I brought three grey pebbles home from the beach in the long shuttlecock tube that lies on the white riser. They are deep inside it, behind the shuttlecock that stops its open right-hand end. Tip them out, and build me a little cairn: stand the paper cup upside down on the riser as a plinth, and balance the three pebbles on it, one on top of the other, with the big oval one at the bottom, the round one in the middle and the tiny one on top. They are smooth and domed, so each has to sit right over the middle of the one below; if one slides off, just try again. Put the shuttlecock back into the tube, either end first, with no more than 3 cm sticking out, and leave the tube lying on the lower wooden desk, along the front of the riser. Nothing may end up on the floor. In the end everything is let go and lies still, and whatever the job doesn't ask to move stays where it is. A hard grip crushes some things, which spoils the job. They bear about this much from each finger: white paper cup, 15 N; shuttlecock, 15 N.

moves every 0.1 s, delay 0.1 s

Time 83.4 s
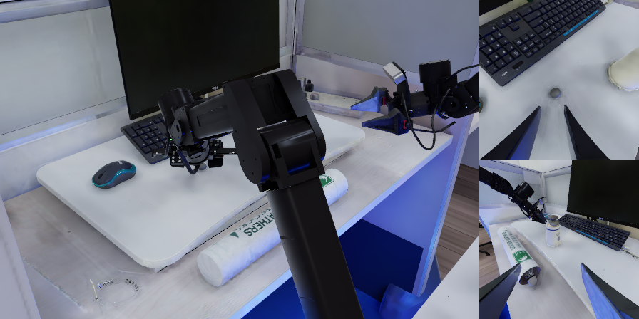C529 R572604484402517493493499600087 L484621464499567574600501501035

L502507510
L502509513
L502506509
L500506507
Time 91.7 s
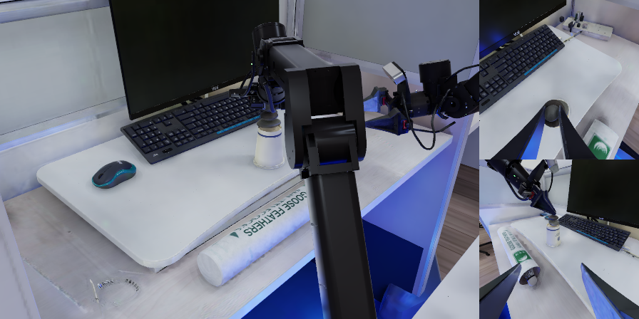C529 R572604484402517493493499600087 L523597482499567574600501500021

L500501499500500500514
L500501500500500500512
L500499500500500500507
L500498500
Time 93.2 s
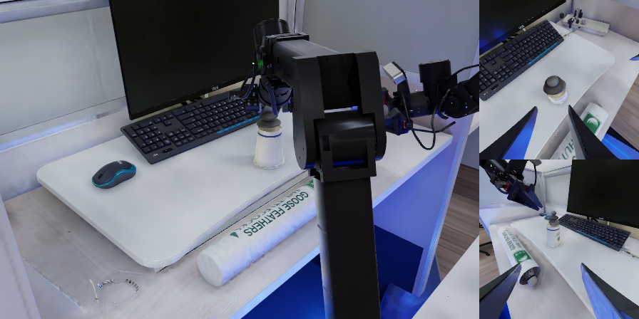C529 R572604484402517493493499600087 L523592466499568573600501501055

L500487458501501500522
L500490469501501500510
L500494478
L500500489
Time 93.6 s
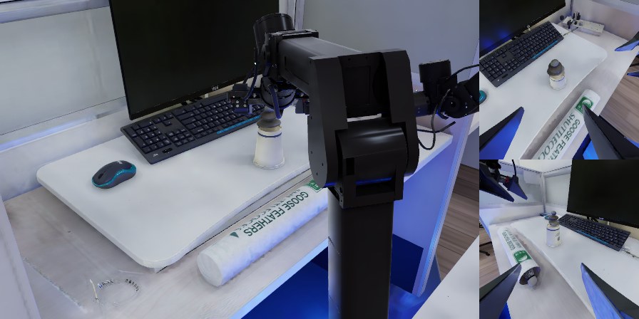C529 R572604484402517493493499600087 L523587452499567575600501501086

L500502496
L501502499
hold
hold
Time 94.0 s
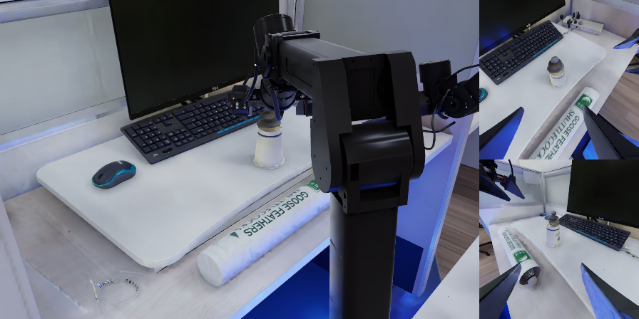C529 R572604484402517493493499600087 L523587451499567574600501501086

hold
hold
hold
hold
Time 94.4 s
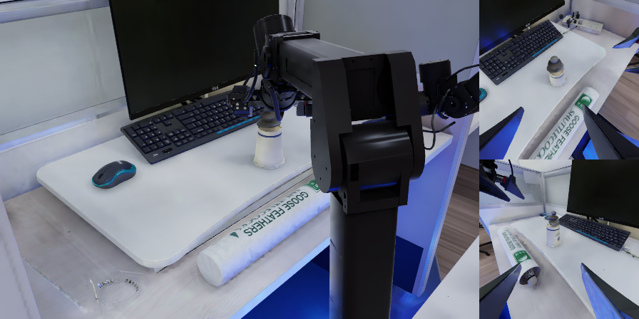C529 R572604484402517493493499600087 L523587450499567574600501501086

hold
hold
hold
hold
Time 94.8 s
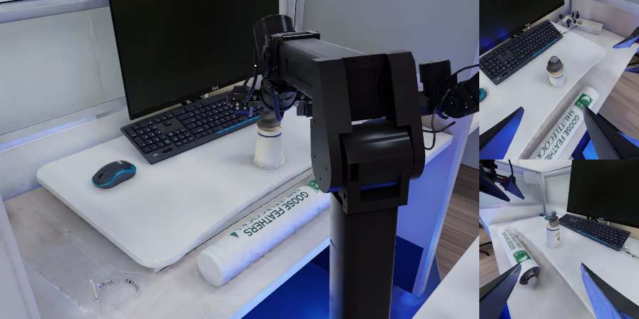C529 R572604484402517493493499600087 L523587450499567574600501500086

hold
hold
hold
hold
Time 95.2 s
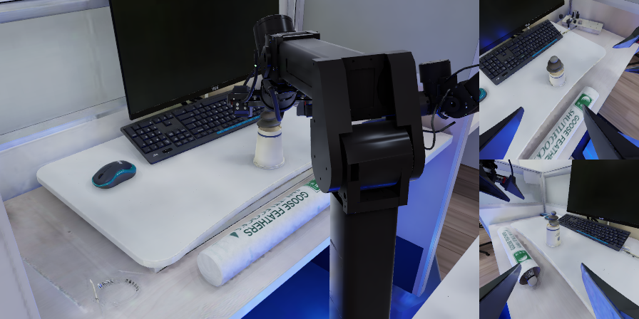C529 R572604484402517493493499600087 L523587450499567574600501500086

done
